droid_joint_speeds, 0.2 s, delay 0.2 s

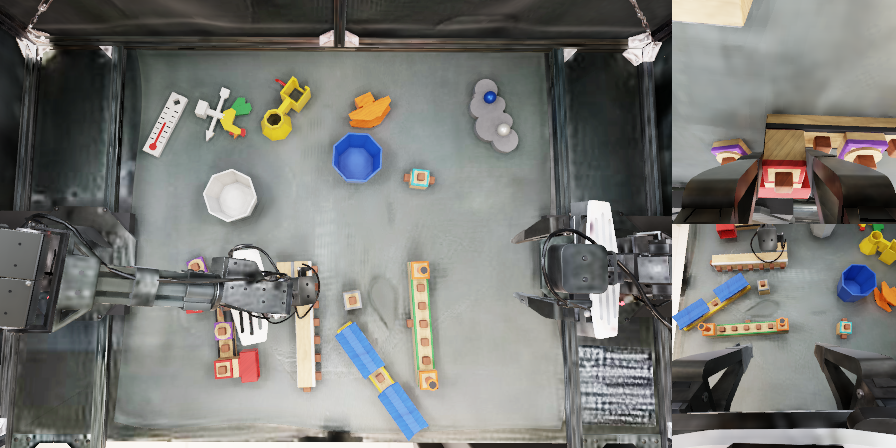R joints 3 -48 38 -2 64 3, -5 -235 273, 0 57 -82, 100 0 0, 61. L joints -7 21 20 -6 79 -13, -56 204 42, -4 51 -86, -99 -12 -3, 30. Camera -8 10 864, 10 -1 -100, 1 -100 1

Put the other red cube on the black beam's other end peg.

[-0.10, 0.14, 0.04, 0.15, -0.06, 0.06, 0.10, -0.01, -0.02, -0.01, 0.02, 0.00, -0.02, 0.09]
